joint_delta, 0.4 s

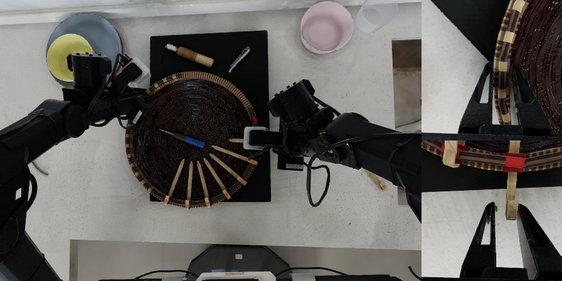R joints 31 112 -72 24 2 -53, 318 -114 60, 2 25 -97, 99 -13 -1, 21. L joints -13 119 -81 11 -11 34, 455 185 47, 31 -35 -88, -74 -67 0, 14. Camera 297 -26 706, 6 9 -99, -6 -99 -10

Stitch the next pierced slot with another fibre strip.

R561520369601472551501 L495500502502501502486
